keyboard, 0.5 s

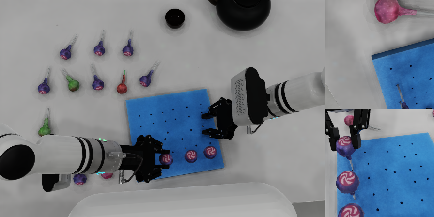R 103 750 222, -59 81 1, 1 -1 100, 31. L 1 696 131, 65 75 11, 3 -17 99, 23. Camera 774, 0 94 33, 100 0 0

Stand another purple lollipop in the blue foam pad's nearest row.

R> x1 L> f6 x11
